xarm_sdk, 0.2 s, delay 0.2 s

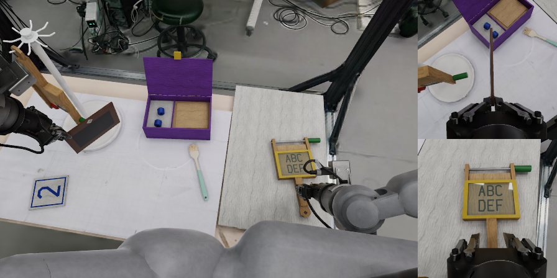R 311 -78 59, 43 9 -90, 20 -98 0, 42. L 266 556 290, 30 -7 -95, -58 -81 -11, 5. Camera 6 173 872, 46 7 -88, 15 -99 0
right.set_servo_cartesian([310.5, -78.4, 58.8, 180.0, -26.3, 11.6])
right.set_gripper_position(403)
left.set_servo_cartesian([266.0, 555.6, 290.1, -173.1, -16.4, -37.3])
left.set_gripper_position(49)

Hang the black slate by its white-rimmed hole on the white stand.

right.set_servo_cartesian([310.5, -78.3, 58.8, 180.0, -26.3, 11.6])
right.set_gripper_position(411)
left.set_servo_cartesian([327.7, 563.4, 377.6, -178.5, -21.3, -25.3])
left.set_gripper_position(0)
